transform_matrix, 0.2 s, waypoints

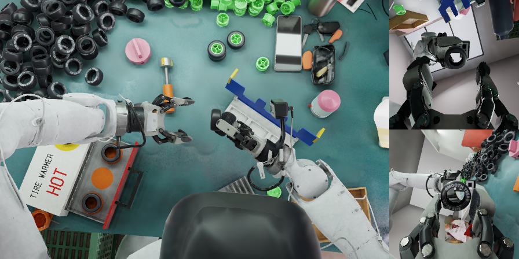R 379 -12 204, 47 87 17, 34 0 -94, 50. L 379 58 204, 12 -94 -33, 94 0 34, 71. Camera 167 31 1299, 17 1 -99, 7 -100 0
right matrix: 0.813 0.345 0.470 0.379 -0.501 0.001 0.866 -0.012 0.298 -0.939 0.173 0.204; gripper: 0.050
left matrix: 0.319 0.940 0.118 0.379 0.349 0.000 -0.937 0.058 -0.881 0.340 -0.328 0.204; gripper: 0.071

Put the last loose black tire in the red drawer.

right matrix: 0.812 0.346 0.470 0.379 -0.502 0.003 0.865 -0.011 0.298 -0.938 0.176 0.204; gripper: 0.008
left matrix: 0.320 0.940 0.120 0.380 0.349 0.001 -0.937 0.052 -0.881 0.341 -0.328 0.204; gripper: 0.072
